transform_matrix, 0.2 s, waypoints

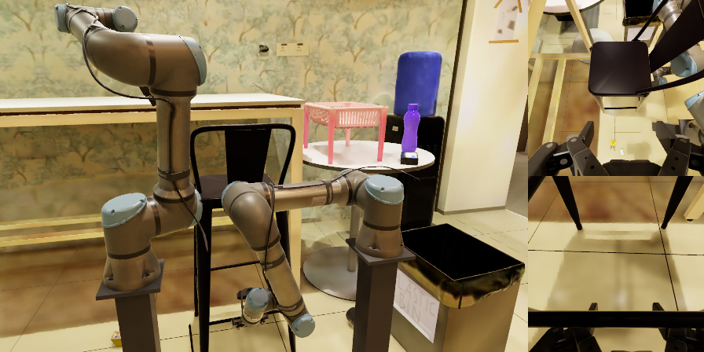R 233 24 201, 59 3 -80, 5 -100 0, 76. L 412 314 1075, 0 -44 -90, -100 -1 0, 87. Camera -903 191 1160, 94 -20 -28, -21 -98 -1
right matrix: 0.803 0.047 0.594 0.233 0.040 -0.999 0.025 0.024 0.595 0.003 -0.804 0.201; gripper: 0.076
left matrix: 0.009 -1.000 0.004 0.412 -0.898 -0.010 -0.440 0.314 0.440 0.000 -0.898 1.075; gripper: 0.087

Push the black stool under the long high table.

right matrix: 0.800 0.047 0.598 0.247 0.039 -0.999 0.026 0.024 0.598 0.003 -0.801 0.201
left matrix: 0.009 -1.000 0.003 0.412 -0.898 -0.010 -0.441 0.314 0.441 0.001 -0.898 1.075
